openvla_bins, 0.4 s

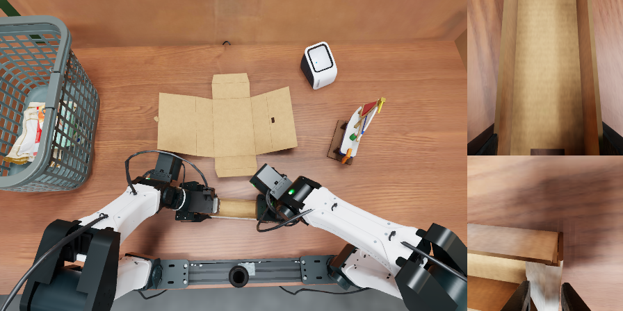R 93 164 753, -18 36 91, 98 11 15, 21. L -75 149 773, 62 30 73, -7 94 -33, 53. Camera 793, 0 -33 -95

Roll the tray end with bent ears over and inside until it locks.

128 128 130 127 141 123 57 128 128 128 128 128 128 131
